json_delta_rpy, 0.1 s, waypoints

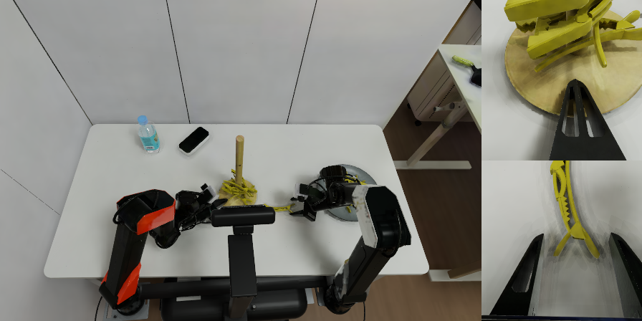R 260 -201 23, 14 69 -71, 98 -19 1, 49. L 285 36 15, 54 -76 -37, -82 -57 -2, 0. Camera -151 5 953, 54 -2 -84, -1 -100 2

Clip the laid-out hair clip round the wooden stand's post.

{"right": {"position": {"x": -1.9, "y": -1.6, "z": -15.6}, "rotation": {"roll": 0.3, "pitch": 0.7, "yaw": -0.1}}, "left": {"position": {"x": -6.0, "y": 6.6, "z": -20.9}, "rotation": {"roll": 3.3, "pitch": 3.7, "yaw": 0.4}}}
